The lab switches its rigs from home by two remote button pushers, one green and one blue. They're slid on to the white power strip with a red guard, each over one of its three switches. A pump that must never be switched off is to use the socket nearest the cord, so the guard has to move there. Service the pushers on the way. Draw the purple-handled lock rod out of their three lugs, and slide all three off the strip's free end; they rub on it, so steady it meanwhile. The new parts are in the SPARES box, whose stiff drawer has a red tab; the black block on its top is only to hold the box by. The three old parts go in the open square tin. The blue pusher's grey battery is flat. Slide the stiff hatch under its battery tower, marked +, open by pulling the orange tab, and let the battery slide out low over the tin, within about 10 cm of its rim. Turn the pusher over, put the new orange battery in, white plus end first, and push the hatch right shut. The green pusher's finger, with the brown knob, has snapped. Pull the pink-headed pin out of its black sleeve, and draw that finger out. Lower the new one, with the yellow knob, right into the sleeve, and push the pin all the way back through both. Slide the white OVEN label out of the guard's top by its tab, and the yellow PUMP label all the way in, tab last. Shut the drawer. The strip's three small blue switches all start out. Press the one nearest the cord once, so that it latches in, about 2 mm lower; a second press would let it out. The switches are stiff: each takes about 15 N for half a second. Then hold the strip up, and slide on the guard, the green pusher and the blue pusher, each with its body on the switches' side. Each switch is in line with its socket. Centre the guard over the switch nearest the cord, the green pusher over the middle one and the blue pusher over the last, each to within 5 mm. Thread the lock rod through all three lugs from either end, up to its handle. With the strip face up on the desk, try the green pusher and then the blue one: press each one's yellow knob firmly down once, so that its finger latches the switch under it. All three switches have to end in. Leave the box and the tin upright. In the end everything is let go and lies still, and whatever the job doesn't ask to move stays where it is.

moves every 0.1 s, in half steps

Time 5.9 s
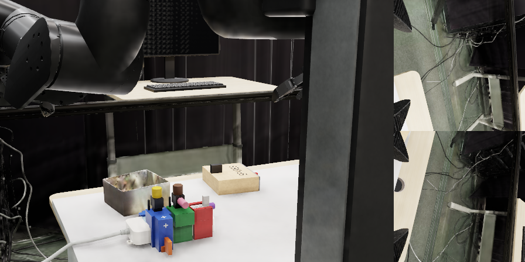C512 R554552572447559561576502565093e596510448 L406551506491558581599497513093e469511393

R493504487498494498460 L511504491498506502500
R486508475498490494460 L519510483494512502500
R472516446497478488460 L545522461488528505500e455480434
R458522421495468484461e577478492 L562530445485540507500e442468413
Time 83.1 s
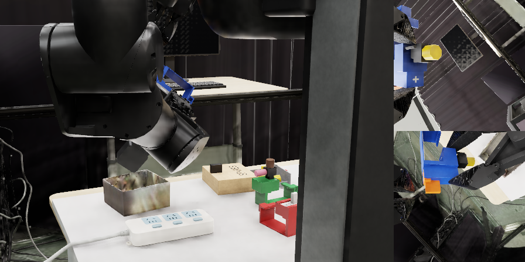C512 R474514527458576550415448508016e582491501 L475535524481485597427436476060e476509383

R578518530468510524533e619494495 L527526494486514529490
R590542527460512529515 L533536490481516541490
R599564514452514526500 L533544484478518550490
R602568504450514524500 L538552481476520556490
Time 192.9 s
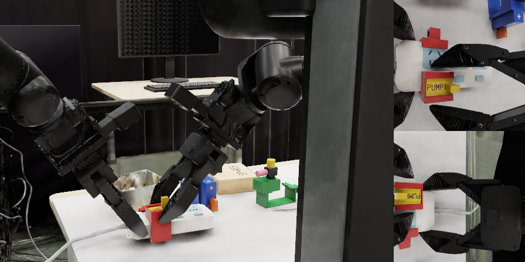C512 R479588459440576475461499592054e596509460 L473597464552582522539500408069e417480394

R502500502500500500510
hold
hold
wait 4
R504494502
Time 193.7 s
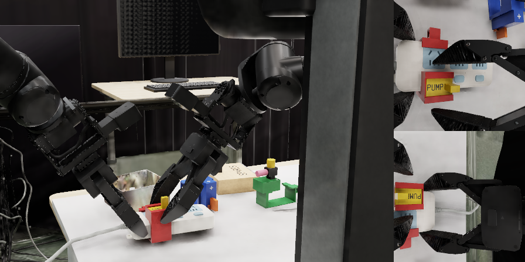C512 R479588460440576475461499592060e597509460 L473597464552582522539500408069e417480394

R510488505
R521476512500502500500
R531466516500504498500
R543458537498514496511
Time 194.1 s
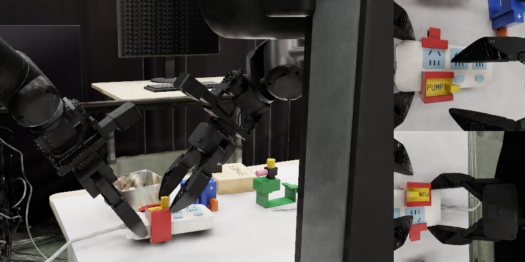C512 R484583463440577477464500593061e602508460 L473597464552582522539500408069e417480394

R550454554498524494510
R560458579501538490508
R561460593501548488500
R564464603501554488500
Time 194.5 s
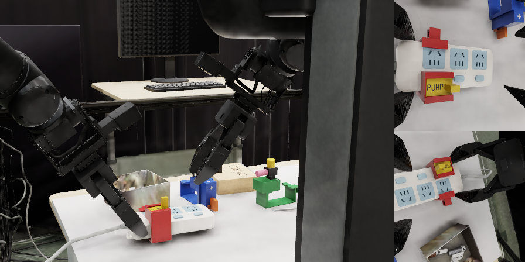C512 R495576477443581491487502599070e608506457 L473597464552582522539500408069e417480394

R562464607501556490500
R564466605500556494500
R566466605502558498500
R580476582504558498500
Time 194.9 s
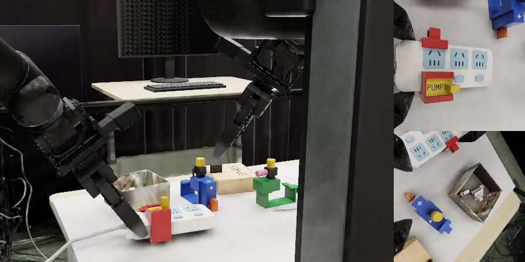C512 R511569502449584518533499594070e607506445 L473597464552582522539500408069e417480394

R590484559504558500500
R605500518502558502500
R617508493504560504500
R604538474504558506500
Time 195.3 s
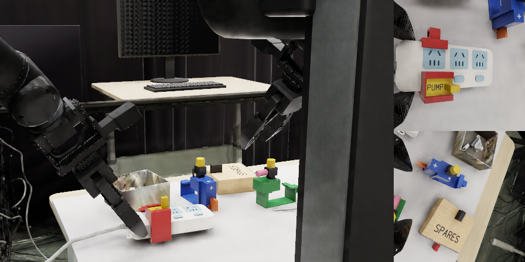C512 R528567508457581539564497576070e605501422 L473597464552582522539500408069e417480394

R586560470503556508500
R558576472502546506500e489456431
R538578481502536504500e507482481
R515552489500520502500
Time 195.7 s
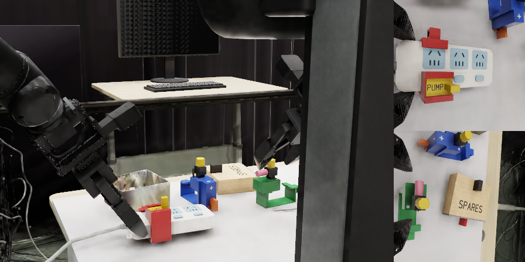C512 R539579505469577556587500549070e602492405 L473597464552582522539500408069e417480394

R509532489498508500500
R502510498e513502509
R504506498e517502509
hold
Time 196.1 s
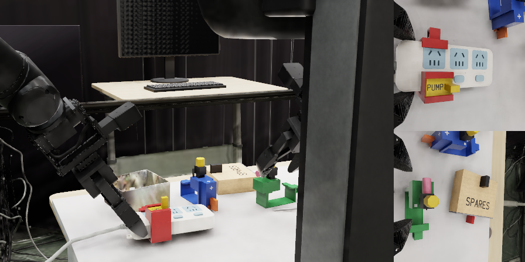C512 R540582504470577557588500547070e604492406 L473597464552582522539500408069e417480394

hold
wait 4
R498506502
R496508504
R493516512e518516529
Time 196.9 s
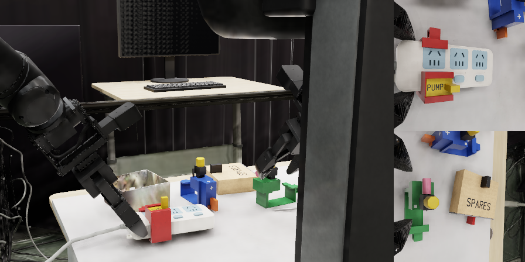C512 R539583505470577556588500547070e604493407 L473597464552582522539500408069e417480394

R489522519e521522542
R488526523
R484526523
R489524519e511518541
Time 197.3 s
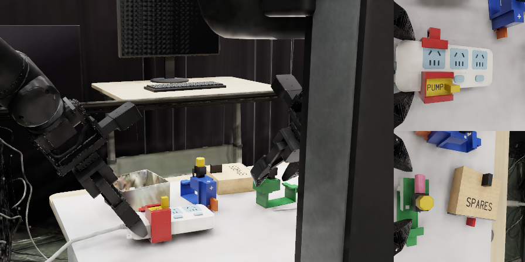C512 R538588508470577557588499547070e605497413 L473597464552582522539500408069e417480394

R489518515e521516544
R495510512
R496504506
R498502502500502500460e515502517
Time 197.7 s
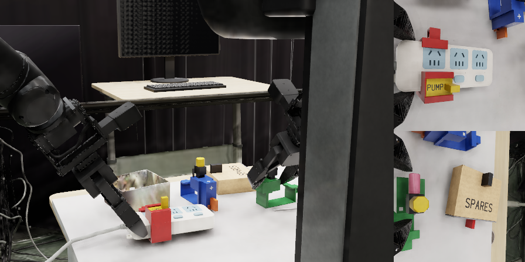C512 R537591510470577557588500547066e608499419 L473597464552582522539500408069e417480394

R498500502500502500460e515502517
R498500502500498500460
R498500500500500502460
R500498500500500500460
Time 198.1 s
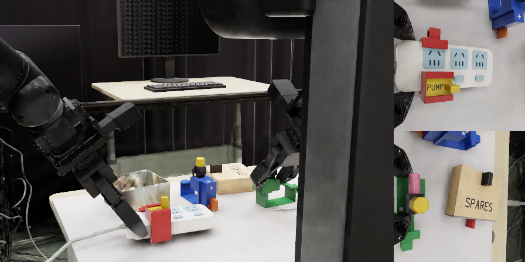C512 R536591511470577557589500546048e610499421 L473597464552582522539500408069e417480394

R500500500500500500460
hold
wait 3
R498494498
R498490498500496500490
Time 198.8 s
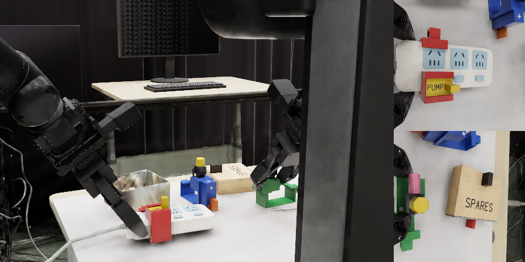C512 R536591510470577556589500547048e610499421 L473597464552582522539500408069e417480394

R491478487498484498490e538494527
R484468475496474496490e551492540
R473458464495458492490
R462454451493446491490
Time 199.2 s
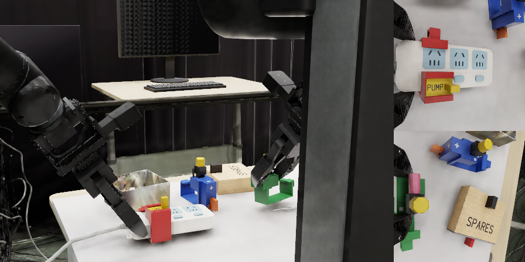C512 R534586503463582544575498566048e619497430 L473597464552582522539500408069e417480394

R456458447494440496490
R452464442494436498490
R457478437496434498490
R453482436498434502490
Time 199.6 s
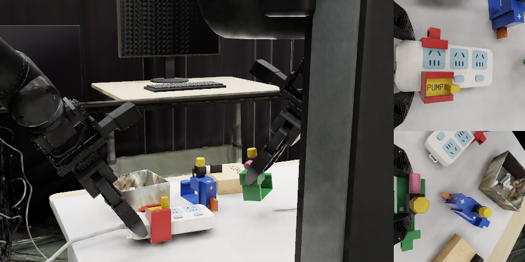C512 R525581489450584519538501593048e628495449 L473597464552582522539500408069e417480394

R455492430500432506490
R455496432501432508490
R470518444501434510490
R475528456501436514490
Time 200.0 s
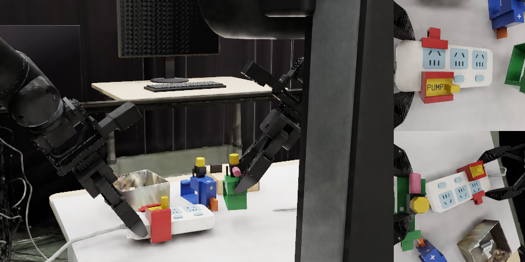C512 R516581476440579492489502599048e629492466 L473597464552582522539500408069e417480394

R492544475501448510490
R493548487501456510490
R492538495501472508490
R492526501502486504490
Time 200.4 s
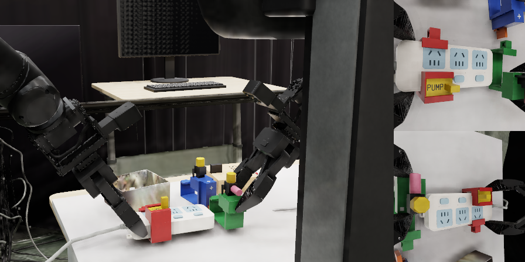C512 R514589473439575476463500593048e625493473 L473597464552582522539500408069e417480394

R492510497500494502490
R494502498
R496498498
R496498498
R496498498
R496498498
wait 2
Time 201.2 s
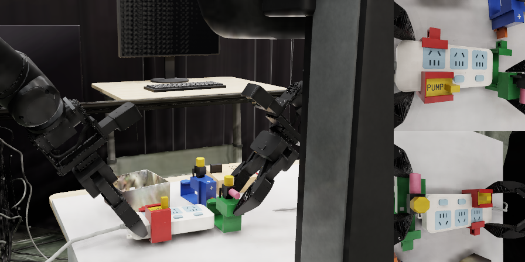C512 R513590473439575475462500592048e624494473 L473597464552582522539500408069e417480394

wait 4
R498498500
R496498500
R492500497
R490500497502500498490
R488500495
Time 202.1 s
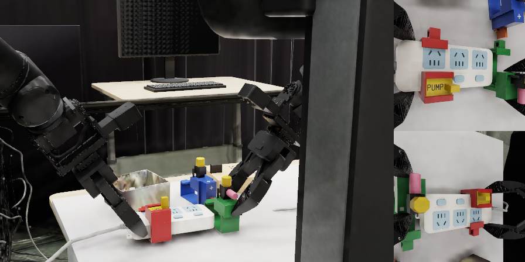C512 R512590472440576475462499592048e623494473 L473597464552582522539500408069e417480394

R484496495
R483498493
R482498495
R483498493
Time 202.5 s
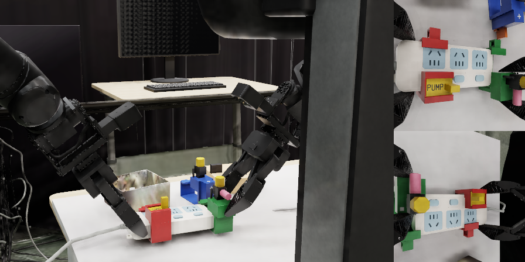C512 R509590471440576475461499592048e621496473 L473597464552582522539500408069e417480394

R482498495
R481498493
R477498490
R475498488
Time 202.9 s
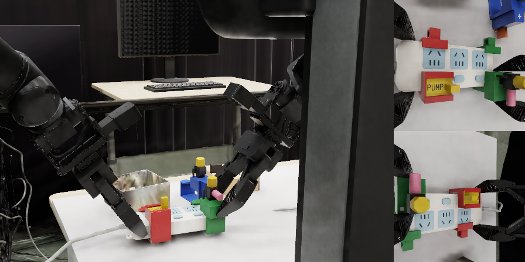C512 R505589469440576476462499592048e618498472 L473597464552582522539500408069e417480394

R473498488
R467498485
R463498483
R461498483
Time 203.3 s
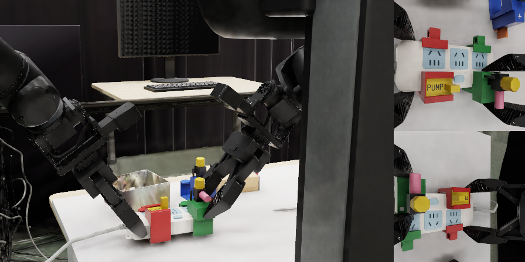C512 R498589467440576476462499592048e613501471 L473597464552583522539500408069e417480394

R459498483
R463498483
R467498485
R475498488
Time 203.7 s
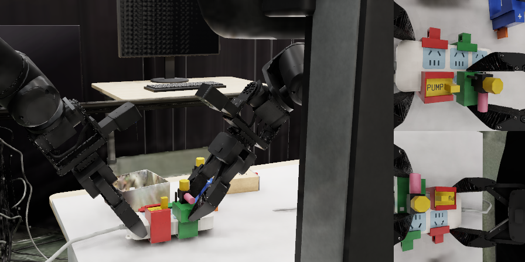C512 R492589464440576476462499592048e608503470 L473597464552583522539500408069e417480394

R481498491
R488500495
R492500495
R496500498
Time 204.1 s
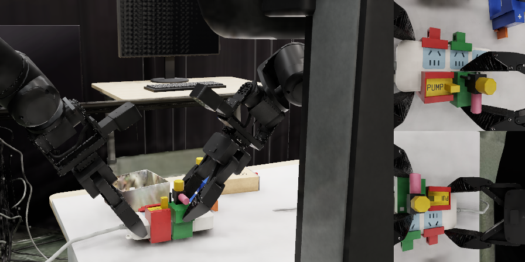C512 R490589463440576476462499592048e606504470 L473597464552582522539500408069e417480394

hold
hold
hold
R500500498500500500523
R500500498500500500523
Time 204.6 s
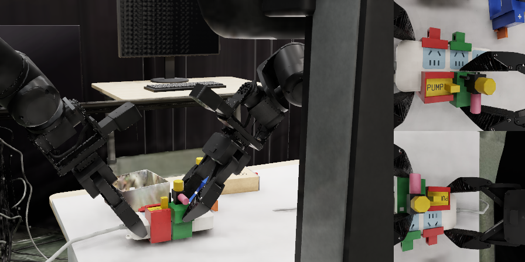C512 R489589463439576476461499592049e606504470 L473597464552582522539500408069e417480394

R500500500500500500521
R500500502500500500510
hold
hold
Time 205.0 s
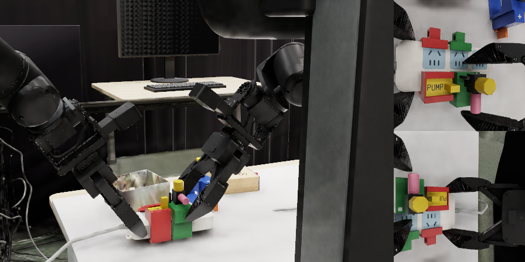C512 R489589463439576475461499592070e606504470 L473597464552582522539500408069e417480394

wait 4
R508496503
R512490503
R521476512
R529464516
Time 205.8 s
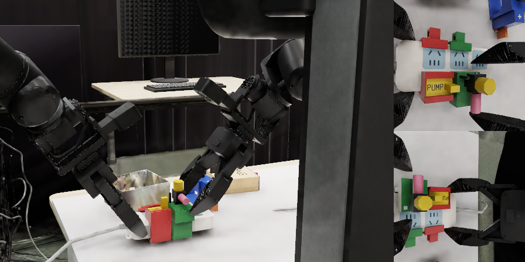C512 R492585464439576475461499592070e609503471 L473597464552582522539500408069e417480394

R535458543500498500512
R537454561500496500512
R533454595502496500510
R527456614502494500500
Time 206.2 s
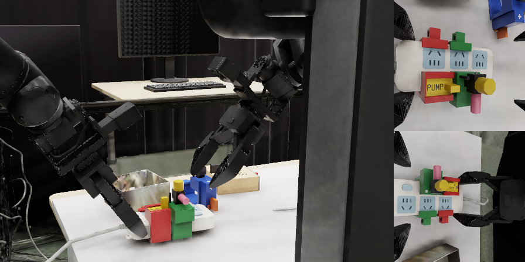C512 R499576477441575472458501591082e615497478 L473597464552582522539500408069e417480394

R526458630504492498500
R528462634504494498500
R525478626502494498500
R525498614502494498500
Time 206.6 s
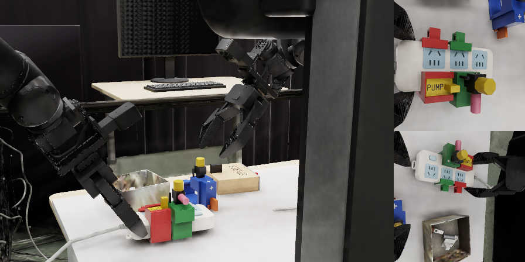C512 R504570501443576469452500588082e615492488 L473597464552582522539500408069e417480394

R520528584502494498500
R514554559502494498500
R508560525
R505556508498498496500
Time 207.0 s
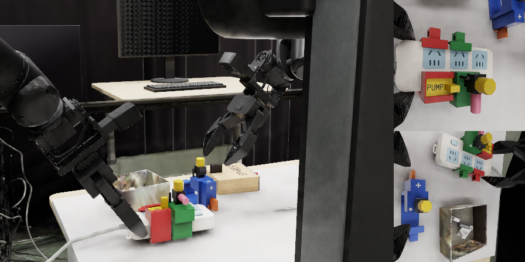C512 R506578511444576468449499586082e610492492 L473597464552582522539500408069e417480394

R500532500
R502512502
Re499506492
Re499506492
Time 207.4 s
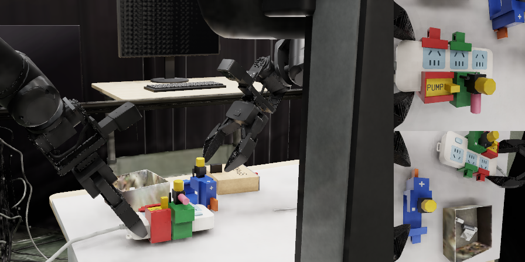C512 R506582512445577467448500586082e607494491 L473597464552582522539500408069e417480394

hold
R502504496
R502502498
R502502498
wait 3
R498506498
R494510496
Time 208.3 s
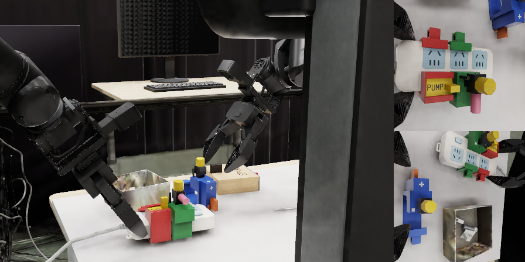C512 R506582511445577467448501586082e607494491 L473597464552582522539500408069e417480394

R488518493
R485526491
R483530489
R481530491502502500500
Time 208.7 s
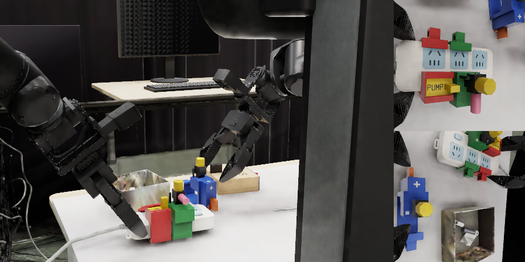C512 R503588509445577467449500586082e603496490 L473597464552582522539500408069e417480394

R483524493
R487518491
R492512495
R494506500
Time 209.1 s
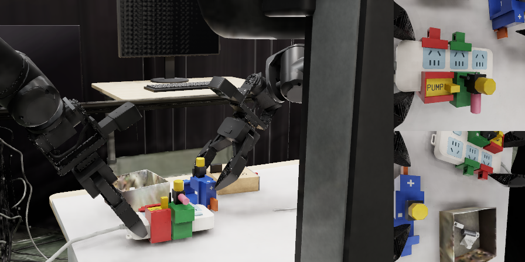C512 R501591507445577467449500586082e601498489 L473597464552582522539500408069e417480394

R496502502500500500460
R498500502500500502460
R500500502500500502460
R500500502500500500460
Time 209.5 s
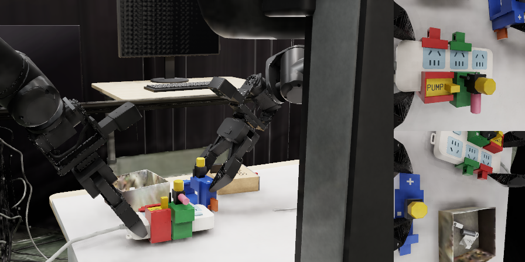C512 R501591507445576467449500586060e600498489 L473597464552582522539500408069e417480394

R500500502500500500460
R500500502500500500460
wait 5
R500496498
R502492496
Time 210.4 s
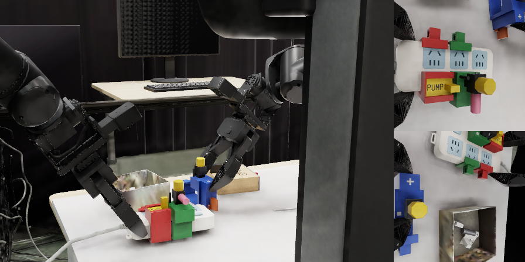C512 R501591508445577467449500586060e601498488 L473597464552582522539500408069e417480394

R510488473500504500490
R520486451500506500490
R533490414500508502490
R540494395500510504490
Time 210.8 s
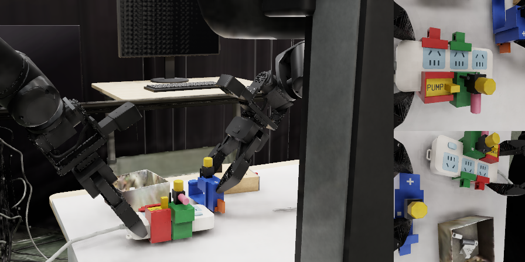C512 R506589497443577471454499589060e611497483 L473597464552582522539500408069e417480394

R547500377498510504490
R547502377496510504490
R534500398498508502490
R522500419498506502490e534496450
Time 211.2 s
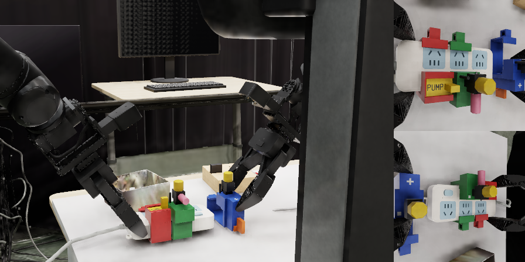C512 R514590476440576475460499592060e623495473 L473597464552582522539500408069e417480394

R504498450e515502465
R498500474
R490496493
R494496498
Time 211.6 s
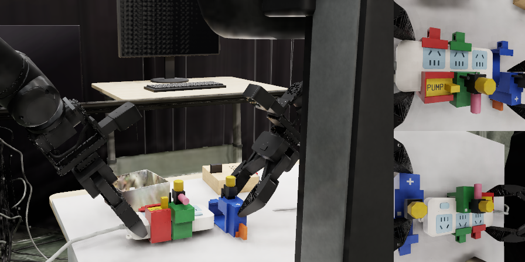C512 R514590472440575474461500592060e624495469 L473597464552582522539500408069e417480394

R496496498
R496496498
R496496498
R496496500
R496496500
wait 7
R498500500
R496500498
R494500498
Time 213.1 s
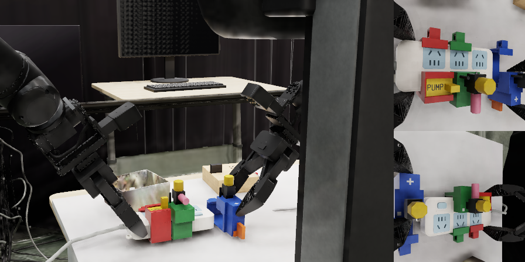C512 R513590471439575475461499592060e624495468 L473597464552582522539500408069e417480394

R490500495
R486500495
R484498495
R484498495
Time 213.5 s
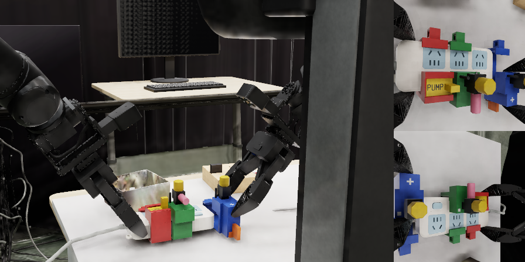C512 R511590470439575475461499592060e623497468 L473597464552582522539500408069e417480394

R485498493
R483498493
R481498493
R481498493
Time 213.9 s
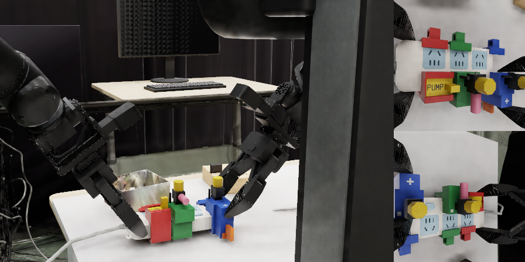C512 R507590469439575475461499592060e620498467 L473597464552582522539500408069e417480394

R479498492
R479498490
R477498490
R477500490
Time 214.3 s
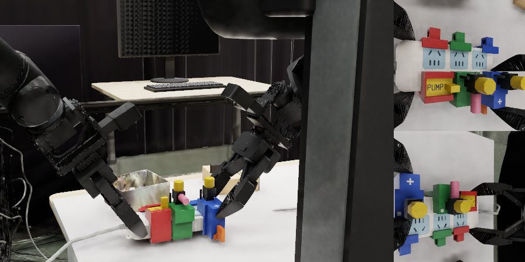C512 R503589467439575475461499592060e617500467 L473597464552582522539500408069e417480394

R477498488
R479500490 L500502500
R485502493
R488502493 L500504500500500498490
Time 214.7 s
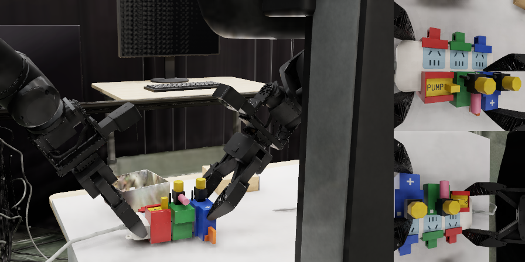C512 R499589466439575475461499592060e615502466 L473597464552582522539500408069e417481394

R492504495500500498490 L502508500
R496506496 L500510498500500498490
R498506496500498498490 L502510498
R498508496 L500510498500500498490
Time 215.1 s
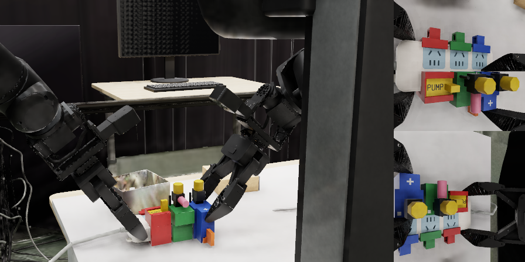C512 R499590466440576476461499592060e613502466 L473598465553582523539500408069e418482394

R498506498 L500508498
R500504496500500498490 L500508498
R500502496 L500506498
R500502496 L500504496
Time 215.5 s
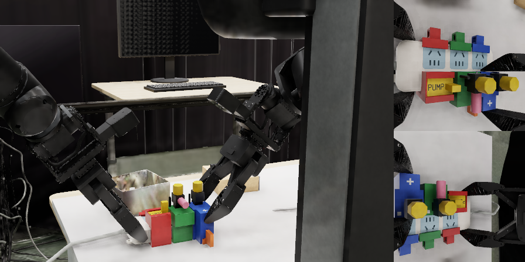C512 R498591466441577476461499592060e613503466 L473599465554581523539500408069e418482395

R500502496 L500504496
R500502496 L500504496
R500502496 L500504496
R500502496 L500504496
R500502496 L500504496
R500502496 L500504496
R500502496 L498502498
R500502496
R500502496
R500502496
R500502496
R502502496
R502502496
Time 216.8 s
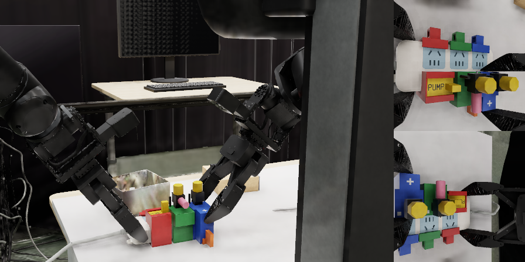C512 R498591466441577476461499592060e613503466 L473599465554581523539500408069e418482395

R500502498500498500521
R500502498500498500521
R502502496500500500519
R504502500500500498509
